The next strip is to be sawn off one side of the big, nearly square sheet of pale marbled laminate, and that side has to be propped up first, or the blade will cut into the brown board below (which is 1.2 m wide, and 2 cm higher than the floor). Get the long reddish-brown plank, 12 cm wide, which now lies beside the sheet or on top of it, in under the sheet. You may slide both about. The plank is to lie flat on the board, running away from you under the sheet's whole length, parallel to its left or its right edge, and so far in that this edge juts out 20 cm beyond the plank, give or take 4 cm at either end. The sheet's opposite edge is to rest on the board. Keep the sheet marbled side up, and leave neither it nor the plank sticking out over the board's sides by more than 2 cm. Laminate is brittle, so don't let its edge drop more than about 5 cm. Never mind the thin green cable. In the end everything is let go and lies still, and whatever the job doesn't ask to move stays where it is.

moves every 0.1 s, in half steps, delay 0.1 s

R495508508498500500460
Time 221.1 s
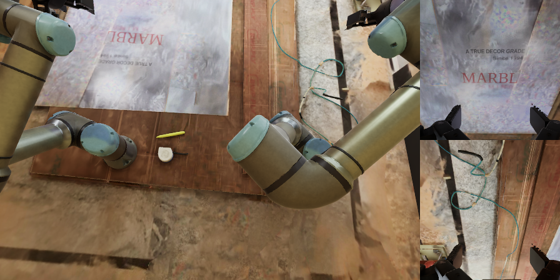C573 R625647390505588548400502507088 L397648407505587548400502508088

R491516517498500500460
R477540540494500500460
R468556554490500501460
R451580577484500503460
R448590588484500503460
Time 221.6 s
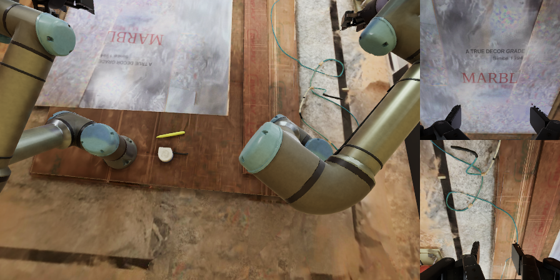C573 R618658402504591541400502507021 L397648407505587548400502508088

R440602598482500503472
R440602598482500501488
R441602600482500501500
R441598600482500501500
R441598600482500501500
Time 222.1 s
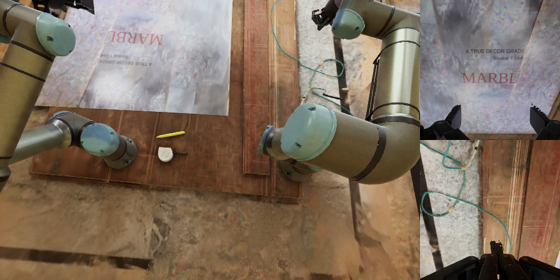C573 R606679422503596529400501507001 L397648407505587548400502508088

R441600600482500501500
R441600600482500503500
R441600600482500503500
R441600600482500503500
R440602598482500501500
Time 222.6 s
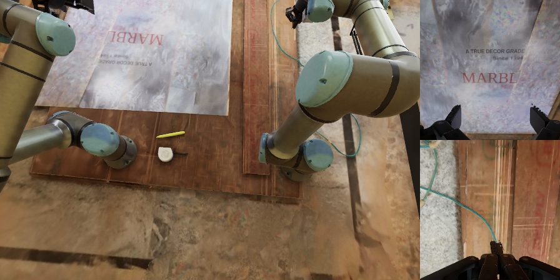C573 R593702445501599515400500506001 L397648407505587548400502508088

R441600600482500501500
R440600598482500501500
R440600598484500501500
R440602596484500501500
R448590586490500501500
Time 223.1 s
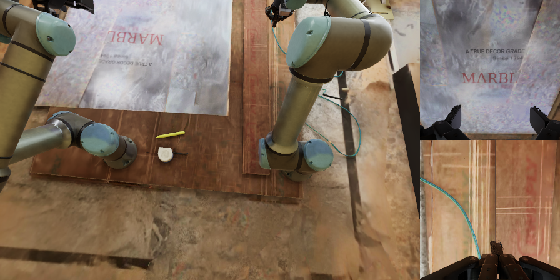C573 R578727470500600500400500506001 L397648407505587548400502508088

R457578573
R471552548
R478536534
R489516515
R494508506
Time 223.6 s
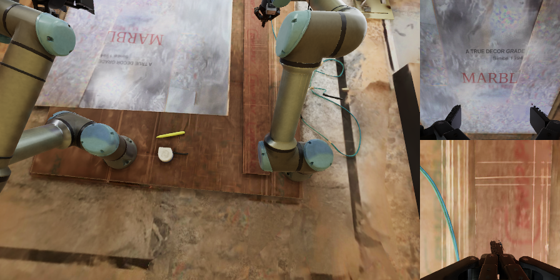C573 R573737479500600499400500507001 L397648407505587548400502508088

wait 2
R510502499
R520506499
R550512497
R570514497
R576514497
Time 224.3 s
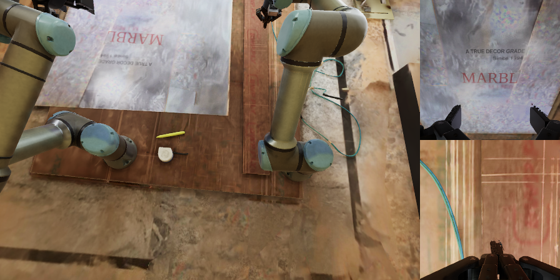C573 R580739479500600499400500506001 L397648407505587548400502508088

R564514498
R538526499
R520538501
R502542500
R498536498
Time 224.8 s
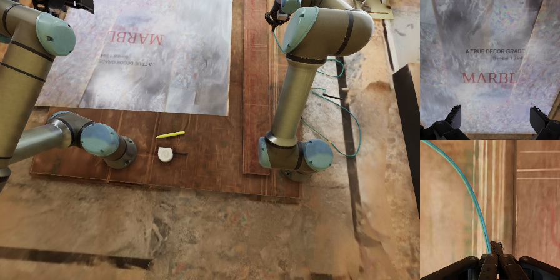C573 R589746478500600500400500506001 L397648407505587548400502508088

R486522501
R476512502
R470504502
R470502502
R460502503
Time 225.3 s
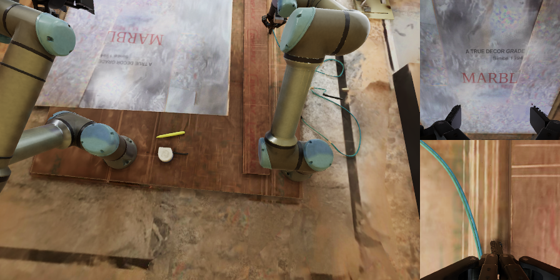C573 R584748479500600499400500507001 L397648407505587548400502508088

R450502503
R444502504 L490506507500496500460
R444502504 L479514511498492498460
R448500503 L450534529496482496460
R454500503 L429548541494474496460
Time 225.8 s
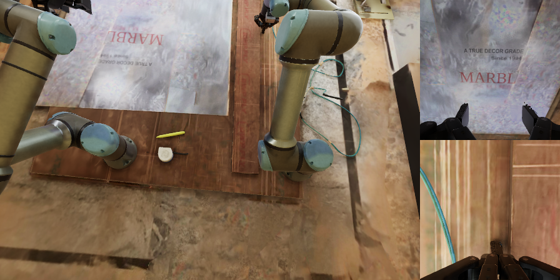C573 R574749479500600499400500507001 L393650409504588548400503503056

R462500503 L402566559492464495460
R464502502 L388574566491458493460
R464502500 L379582572489454493469
R462502501 L378582570489454493484
R452502501 L378580570489454493495
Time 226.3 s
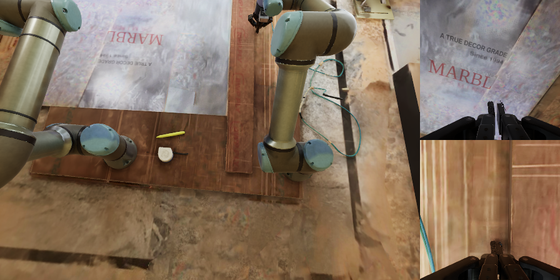C573 R567749480501600500400501507000 L368667424494591541405507470001

R446502504 L376578570491454493500
R440500504 L379578572491454493500
R440500504 L379578572491454493500
R440500504 L378580570491454493500
R440502504 L376580570489454493500
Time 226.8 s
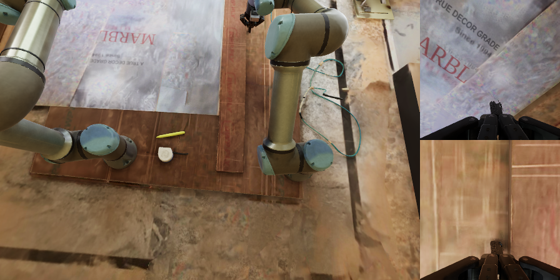C573 R555749481500600499400501507000 L341685440486594530422509438000

R442502502 L376580570489454493500
R440502502 L376580570489454493500
R440500502 L378582568489454493500
R438500502 L378582570489454493500
R440500502 L378582570489454493500
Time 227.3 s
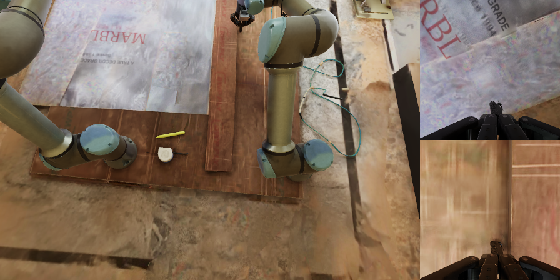C573 R543749482501600499400501507000 L313703457483597517450507413000

R440502502 L378582568491454493500
R454502503 L378582568491454493500
R466500502 L378584568489454493500
R494492498 L384590568490460495500
R510486495 L390598565492466495500
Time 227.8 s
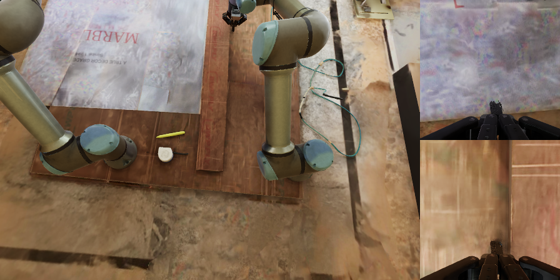C573 R535748482500600499400501507000 L285721473485599504485502401000

R515466489 L413600554496480496500
R513448491 L433598545498492498500
R503448490 L462572529
R504458494 L473548520
R502476498 L486520507
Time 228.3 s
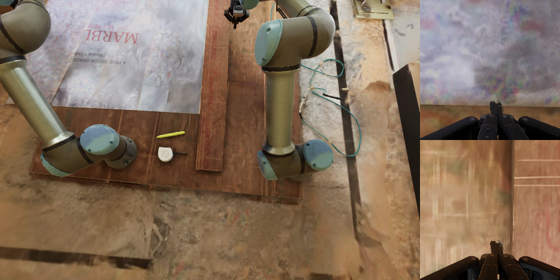C573 R537740480500600499400500506001 L272739483486599501493500400000

R502488500 L492512503
R500496502 L498502500
R500496500 L498504498
R500496500
R500496500
R500496502
R500496502
R500496502
R500496502
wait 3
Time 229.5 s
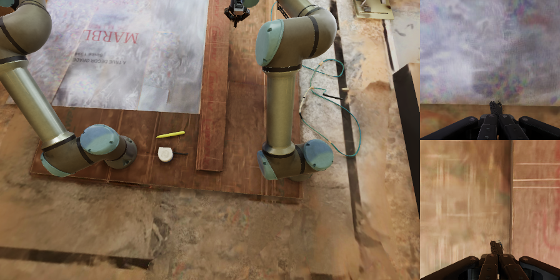C573 R537739480500600499400500506001 L271741483486599501493500400000

hold
R486496499501500510539 L498512502
R472494500501500522539 L498524502
R440490500503500544537 L498532502
R420488499504500560524 L498532502
R404482498505500572510 L498524500
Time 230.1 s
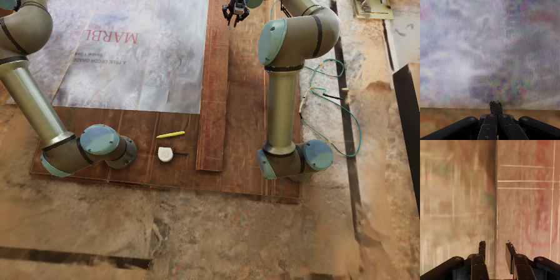C573 R528737480476597501403476506040 L270746483486599501493500400000

R404480498505500572500 L500516498
R402480499505498572500 L502508496
R404482498505498570500 L502508496
R428492499502498554500 L504508496
R450496497501500538500 L504508494
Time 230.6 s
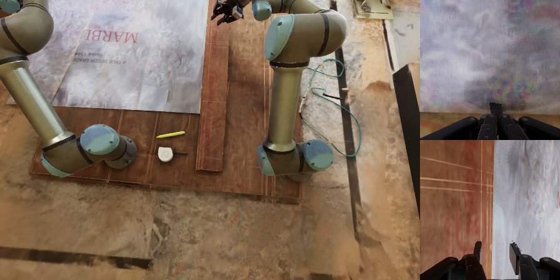C573 R506731480429570504430428503039 L270748483486599502493501400000

R478502497499500518500 L504512494
R490506497499500508500 L504516494
R500508500 L504518494
R500508500 L504518496
R500508500 L504518496
